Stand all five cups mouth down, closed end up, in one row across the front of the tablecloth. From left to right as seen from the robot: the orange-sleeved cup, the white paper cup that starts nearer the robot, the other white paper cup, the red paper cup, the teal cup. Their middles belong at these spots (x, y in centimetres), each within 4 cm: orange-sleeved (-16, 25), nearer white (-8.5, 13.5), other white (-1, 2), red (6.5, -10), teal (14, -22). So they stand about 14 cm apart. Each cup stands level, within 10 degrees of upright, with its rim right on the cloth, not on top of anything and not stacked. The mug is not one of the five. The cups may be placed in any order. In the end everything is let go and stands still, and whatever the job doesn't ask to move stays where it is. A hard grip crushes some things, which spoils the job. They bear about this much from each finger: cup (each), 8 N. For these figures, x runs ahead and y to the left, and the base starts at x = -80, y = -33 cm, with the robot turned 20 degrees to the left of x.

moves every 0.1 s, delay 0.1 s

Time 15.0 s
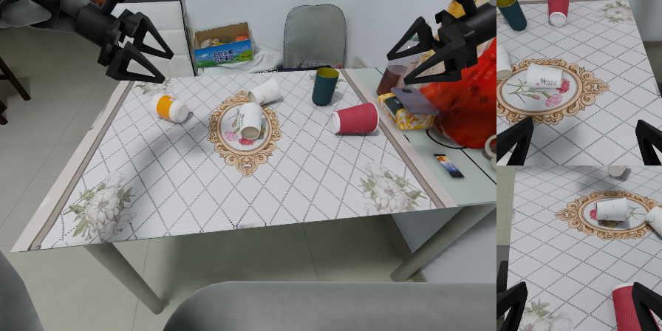C546 R571551365420560508506495600090e609509271 L463551367579560506503506400089e422509274

B519495504
B519495504
B518495504
B518495504
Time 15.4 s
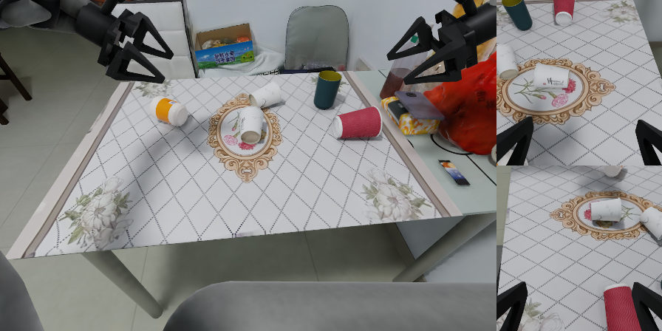C546 R565551367420560507505495600090e603509273 L457551367579560506503506400089e417509274

B518494504
B519494504
B519494505
B519495504
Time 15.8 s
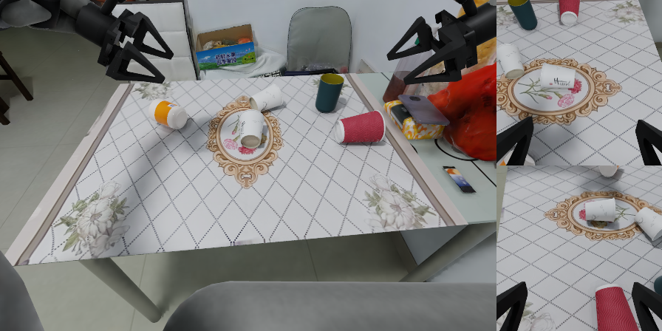C545 R567551369420560507505495600090e605509275 L459551370579560506503506400089e419509277

B519495504
B518495504
B518494504
B518494504
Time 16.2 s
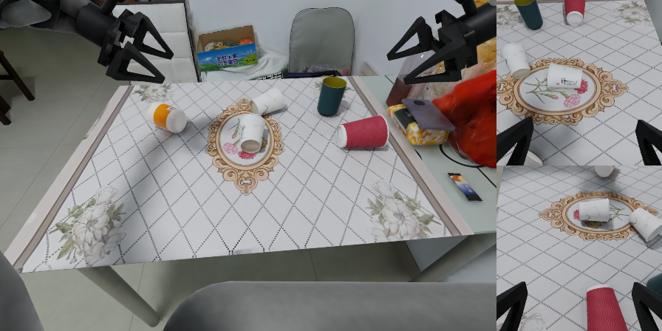C546 R574547365420560507505495600090e613504271 L466547366579560506503506400089e426505272

B519494504
B519495504
B519495504
B519495504
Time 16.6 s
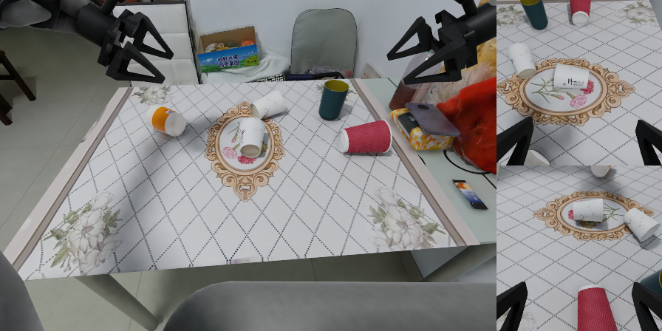C546 R570552365420560507504495600090e608510271 L462552366579560506504506400089e422510272

B518495504
B518494504
B518494504
B519494504
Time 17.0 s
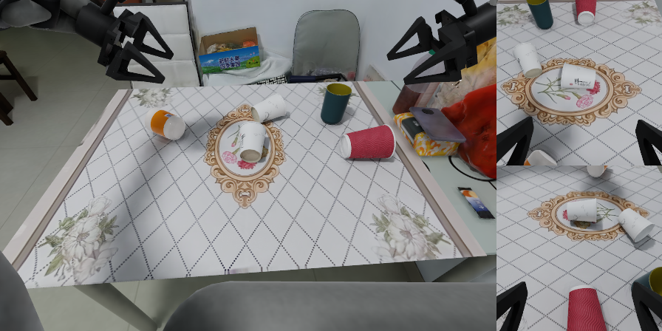C545 R571551365420560507504495600090e610509272 L463551366579560507504506400089e423509272

B519495504
B519495504
B519495504
B518495504
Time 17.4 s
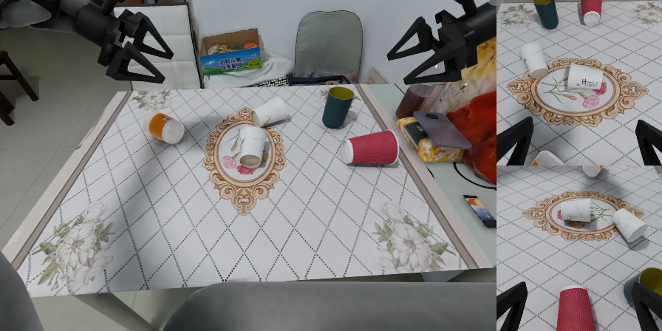C546 R563552365420560506504495600090e603510271 L455552364579560507505506400089e416510270

B518494504
B518494504
B518494504
B519495504
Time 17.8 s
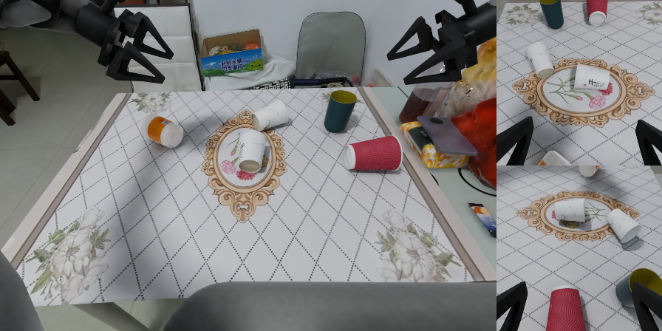C545 R571552366420560507504495600090e610510273 L463552367579560507504506400089e423510273

B519495504
B519495504
B519495504
B519495504
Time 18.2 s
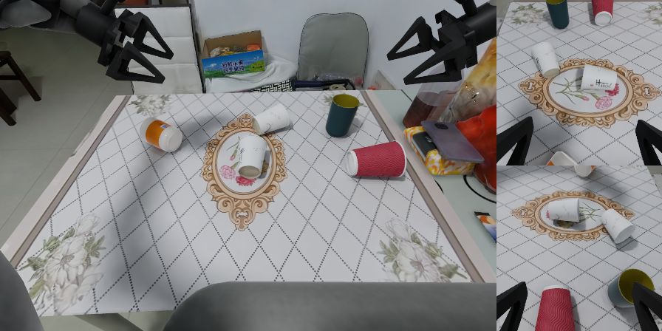C546 R567554365420560507505495600090e605512271 L459554366579560506503506400089e418512272

B518495504
B518495504
B518494504
B518494505
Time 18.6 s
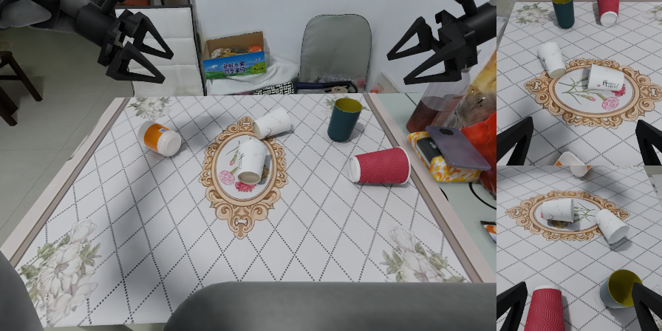C546 R566549364420560506504495600090e605507271 L458549364579560507504506400089e418507270

B519494505
B514496503
B509497501
B505498501
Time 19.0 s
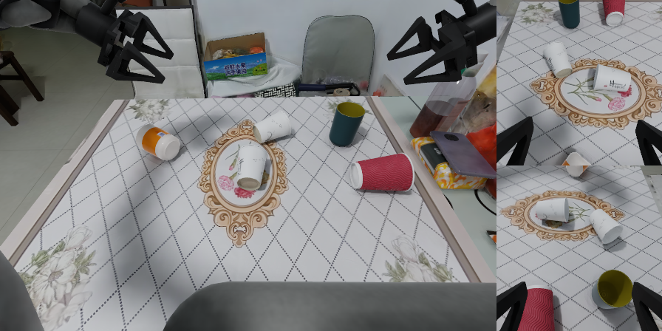C546 R571550365420560506504495600090e610508271 L463550365579560507504506400089e423508270

hold
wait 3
R492502497502496497500
R483504495504492494500
R473505492507488491500
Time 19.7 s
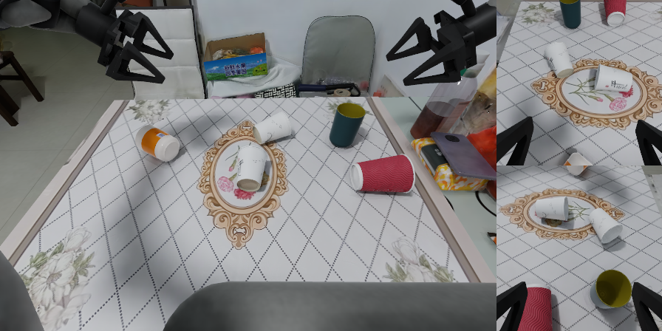C546 R569551363422563504500493600090e610507271 L463550364579560507504506400089e423508270

R467505491509486490500
R466505490509485489500
R468506490509486489500
R468506490510486489500
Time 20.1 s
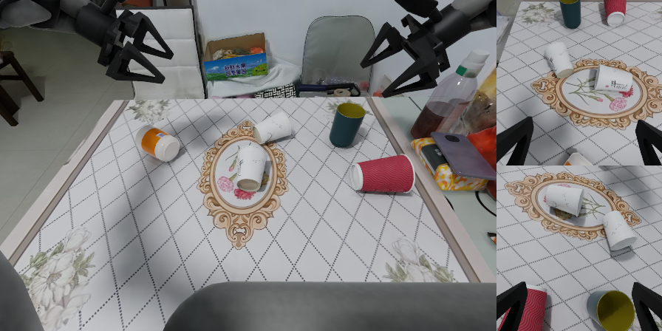C546 R558554360431572499481484597090e608506272 L463550364579560507504506400089e423508270

R468507490510485489500
R467507490509485489500
R467507490509485490500
R467508489509485490500
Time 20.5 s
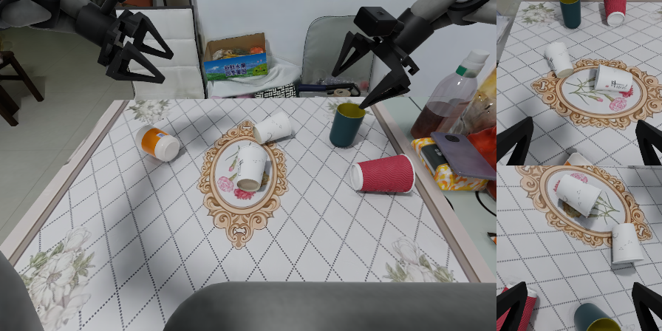C546 R544558355446584496457476587090e605504274 L463550364579560507504506400089e423508270

R468508490509485489500
R467509490509485489500
R467509490509485489500
R468511490509486489500
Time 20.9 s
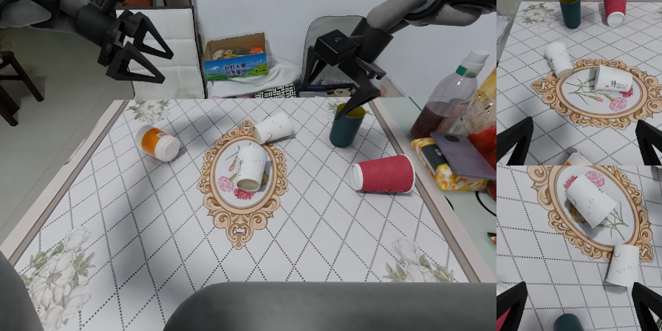C546 R532563351460592497436474572090e601502278 L463550364579560507504506400089e423508270

R469511491509486489500
R470512491509486489500e487500514
R470513491509486489500e486501515
R469514491509486489500
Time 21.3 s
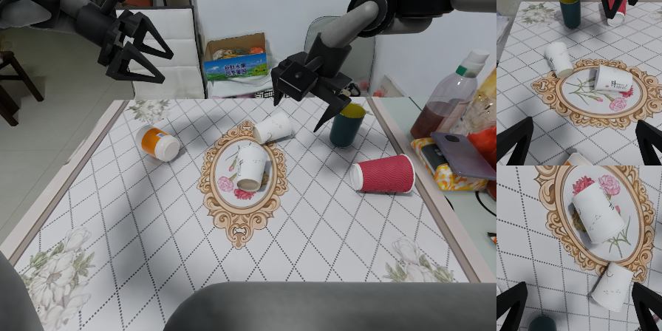C546 R522568348474596502421477557090e596501282 L463550364579560507504506400089e423508270

R470515492509486489500
R471517492509485489500
R472518493509486490500
R482511495505492494500
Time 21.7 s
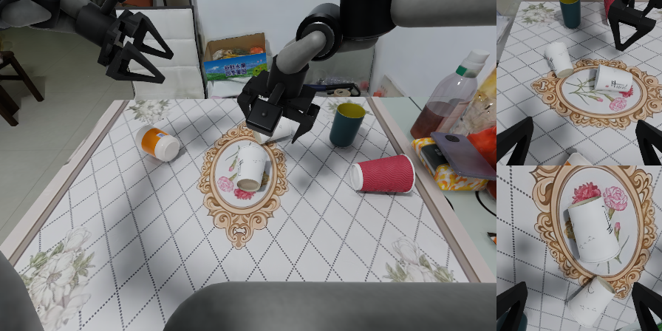C546 R511575345488599511408485537090e588501288 L463550364579560507504506400089e423508270

R486511496504492495500
R489513500506492493500
R488516498505492493500
R490508498503495496500
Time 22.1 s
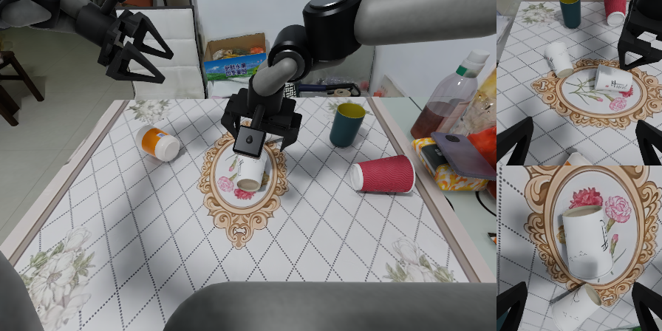C546 R505582343496599517403492523090e582502292 L463550364579560507504506400089e423508270

R495506501503496497500
R499509503504496497500
R499510503503496497500
R496507501502497497500
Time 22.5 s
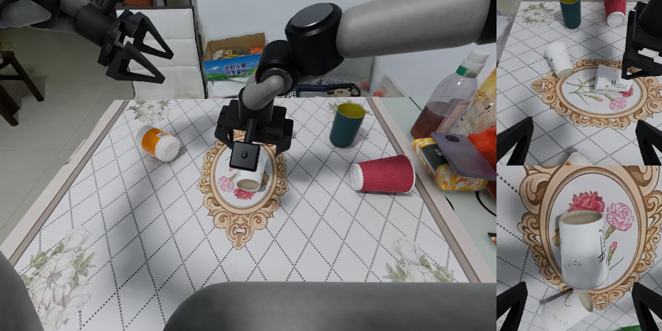C546 R503585343499598521402496517090e579503294 L463550364579560507504506400089e423508270

R497505501502497498500
R499506500502498498500
R499506500502498498500
R498505500501498498500
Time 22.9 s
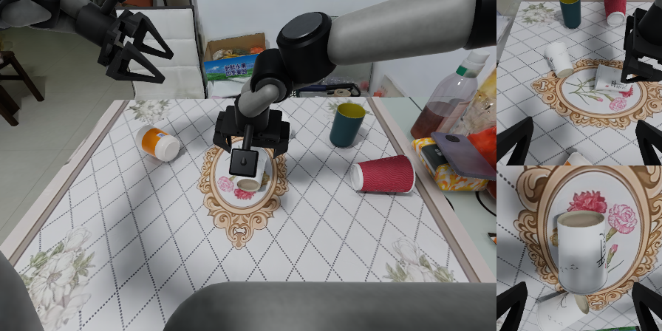C546 R503587344501597523401498513090e577503295 L463550364579560507504506400089e423508270

R498505501501498498500
R499504501
R500503500
hold
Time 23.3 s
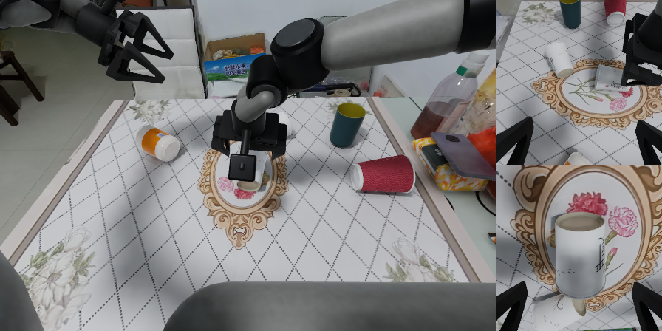C546 R502588344502597524401500512090e576504296 L463550364579560507504506400089e423508270

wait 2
R501508502501500500495
R502516503501500500495
R501525504500500500495
R500528506500500501495
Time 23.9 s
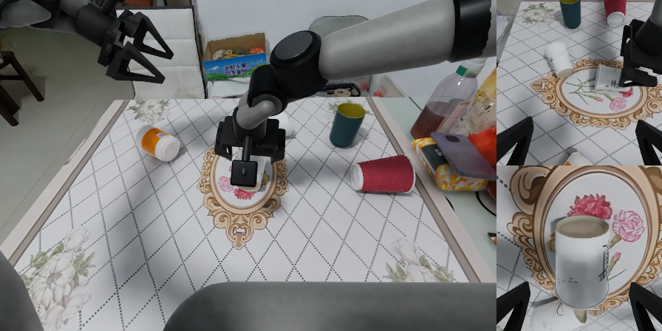C546 R503593345503597525401500511084e576506297 L463550364579560507504506400089e423508270

R499529505500500501495
R500529504
R498517502
R498509501
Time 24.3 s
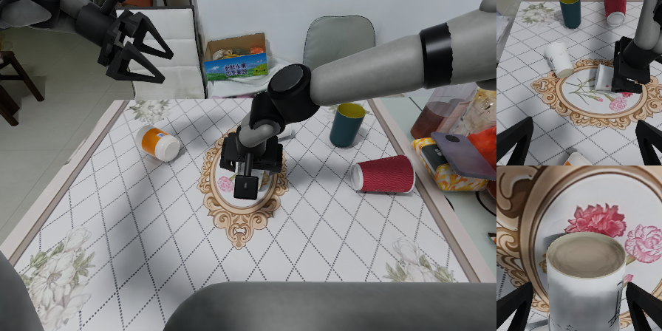C546 R503605346503597524401500511079e574512300 L463550364579560507504506400089e423508270

R498506502
R499504502501500500495
R500502501500500500495
R499499501500500501495
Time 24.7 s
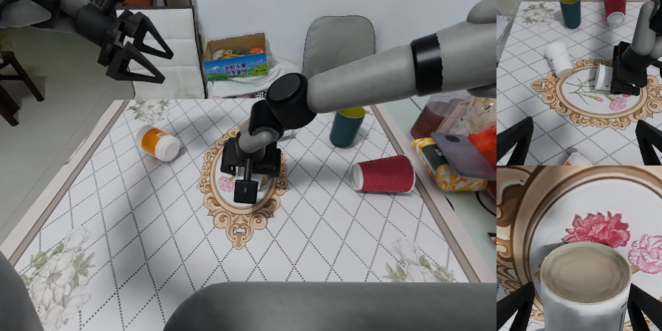C546 R503607347503597525401500511074e574514301 L463550364579560507504506400089e423508270

R499498501500501501495
R499498501501501501495
R499498500500500500495
R499498500500500500495
